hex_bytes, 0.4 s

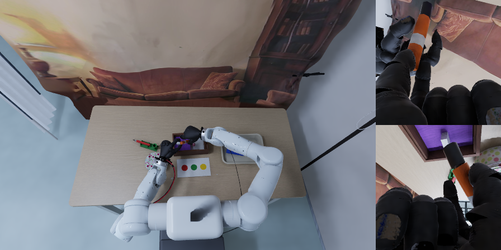R -10 1227 588, -44 83 -33, 70 9 -71, 32, tips 6 -128 190, 5 -168 193, -5 -135 119, 4 -134 105, 26 -135 103. L -44 1182 552, 95 7 30, -23 -46 86, 12, tips 22 138 188, 22 162 181, -2 143 106, 14 142 90, 39 133 86. Camera 1410, 0 87 50, 100 0 0

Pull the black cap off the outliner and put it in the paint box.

8178058028047F77F69DE8008008008008008008008008008008008008008008008057F9807800800800FAD800800800800800800800800800800800800800800800
